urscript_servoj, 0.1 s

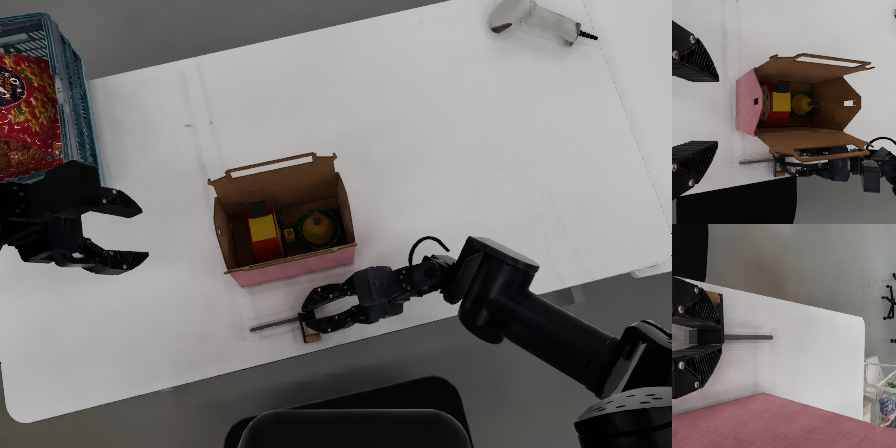R joints -8 -33 47 -83 0 -6 44, 278 -3 34, 2 83 -56, 100 0 4, 15. L joints -99 72 -104 -117 39 31 -56, 406 202 310, -2 -50 -87, -100 4 0, 54. Camera 140 -7 1170, 24 -6 -97, -25 -97 0
servoj([-0.1456, -0.5829, 0.8259, -1.4509, -0.0036, -0.0998, 0.7601]) # right
rq_move(216) # right
servoj([-1.7296, 1.2625, -1.8175, -2.0336, 0.6792, 0.5355, -0.9839]) # left
rq_move(112) # left

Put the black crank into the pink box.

servoj([-0.1065, -0.7272, 0.7802, -1.6940, -0.0385, 0.0402, 0.7892]) # right
rq_move(255) # right
rq_move(110) # left
